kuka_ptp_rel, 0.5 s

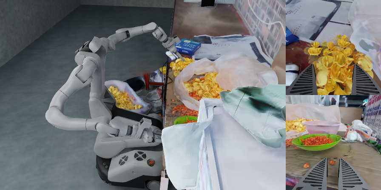R joints -135 -45 38 -127 52 -18 7, 515 -402 59, 93 18 -32, 20 -98 4, 32. L joints 67 83 1 -92 -116 59 44, 598 580 111, 62 23 -75, 34 -94 -1, 106. Camera 468 -1489 1102, -9 82 -56, 99 10 0

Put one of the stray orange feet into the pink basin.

R: PTP_REL {A1 4.24, A2 -1.91, A3 -4.99, A4 2.29, A5 -0.64, A6 0.37, A7 -1.95}
R: GRIP(31.8)
L: PTP_REL {A1 -7.49, A2 -7.55, A3 3.83, A4 5.15, A5 13.16, A6 4.86, A7 -6.59}
L: GRIP(105.6)
